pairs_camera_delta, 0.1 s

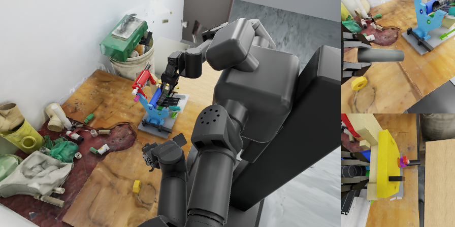R -25 -119 1138, -24 67 70, 89 44 -12, 25. L -100 178 908, -33 20 92, 47 88 -2, 33. Camera 1028, 0 -58 -82

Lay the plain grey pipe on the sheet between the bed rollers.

R: position x=+0 y=+0 z=+0 grip=-1 | L: position x=-10 y=-13 z=-1 rotation rx=+4.4 ry=+2.0 rz=-7.6 grip=-33
